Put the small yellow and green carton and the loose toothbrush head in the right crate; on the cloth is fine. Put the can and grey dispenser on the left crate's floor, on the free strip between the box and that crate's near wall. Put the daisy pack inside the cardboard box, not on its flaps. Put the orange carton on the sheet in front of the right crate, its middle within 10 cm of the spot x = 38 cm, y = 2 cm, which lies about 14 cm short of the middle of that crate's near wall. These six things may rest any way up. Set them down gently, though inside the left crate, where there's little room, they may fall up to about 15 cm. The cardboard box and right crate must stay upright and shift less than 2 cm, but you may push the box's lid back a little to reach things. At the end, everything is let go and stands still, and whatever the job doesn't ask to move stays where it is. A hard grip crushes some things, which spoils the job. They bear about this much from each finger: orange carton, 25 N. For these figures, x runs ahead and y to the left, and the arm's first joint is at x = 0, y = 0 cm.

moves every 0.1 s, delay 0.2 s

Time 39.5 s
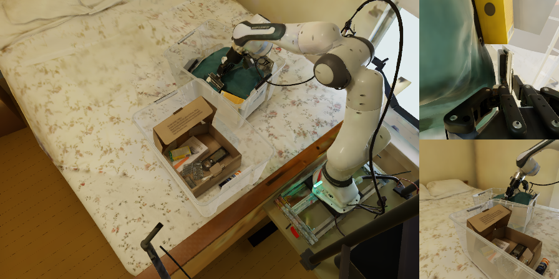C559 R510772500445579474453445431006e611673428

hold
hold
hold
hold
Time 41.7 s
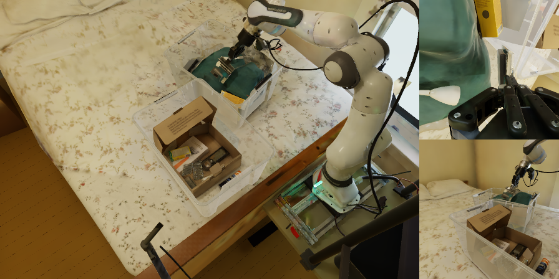C559 R522746505445579473454445431003e618666421

R486463435502507488498
R484481426502508488498
R486494421503508489498
R487500422504508489498
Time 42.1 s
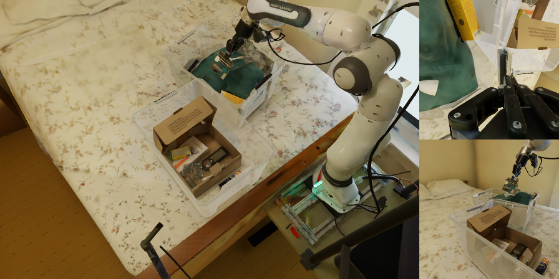C559 R517731490453585476446451432003e621661411

R488501424505509490498
R488501425505509491498
R488501426505509491498
R487504428505508492498
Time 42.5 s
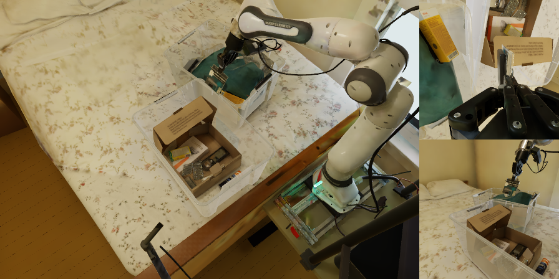C559 R510729466462590478438457434003e623657400

R486507429505508492498
R483512431505507493498
R481516432504507494498
R479521434503506495498
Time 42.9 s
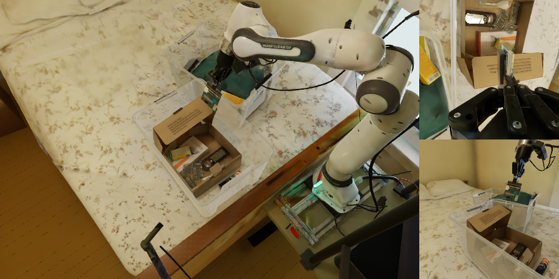C559 R504730443470593480432464436003e625656392

R478524436503505496498
R477528438503504497498
R475531439502504497498
R472536441501503497498
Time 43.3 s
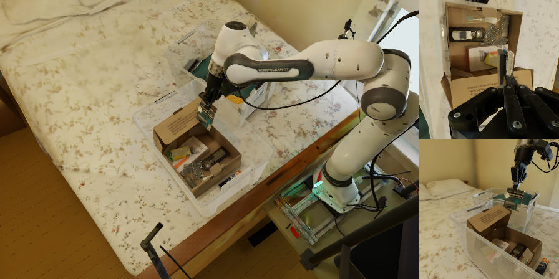C559 R497735421475595481428469438003e623656389

R470541443501503497498
R469550450500503497498
R468556455500502498498
R468564465499502498498
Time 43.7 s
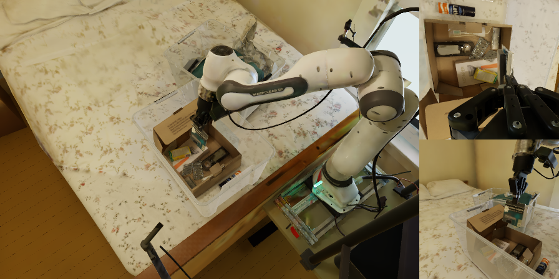C559 R490745403480596480427472438003e618657390

R468569472499502498498
R468573477499502498498
R467573479499502498498
R473551484
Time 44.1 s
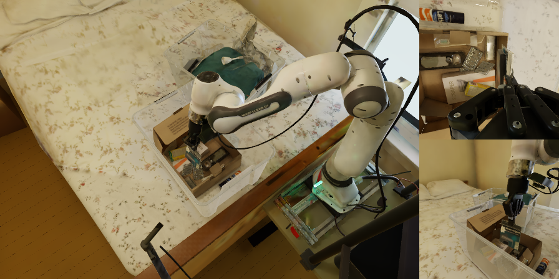C559 R484765393484597479426474438003e607662395

R479529490
R485510496
R490498500502502502498
R493495500502502502498
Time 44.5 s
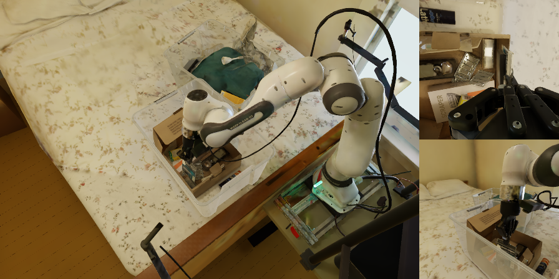C559 R479779389487596477425475439003e597667400

R496497498502502502498
R499500498
hold
R503502501
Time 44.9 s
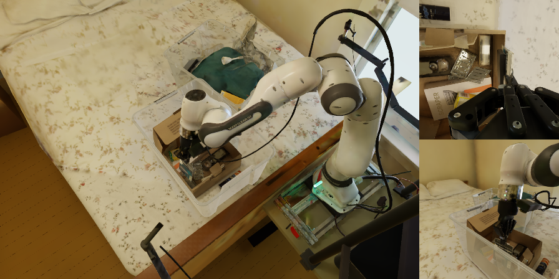C559 R476777389485596478424474440003e596668400

R504502502
R504502502
R504501501
R503500500
